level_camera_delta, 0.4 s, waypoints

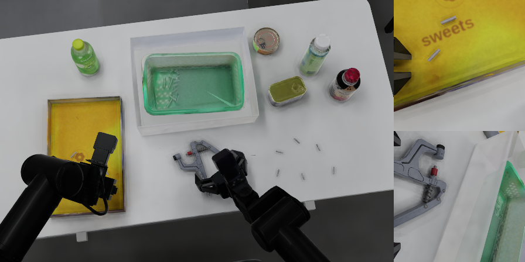R 43 1351 293, -42 65 63, 83 0 55, 107. L -246 1349 221, 3 99 10, 96 0 -27, 17. Camera 1368, 0 96 27, 100 0 0

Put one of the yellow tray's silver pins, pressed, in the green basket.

R503498498501504500500 L498501499499500500499
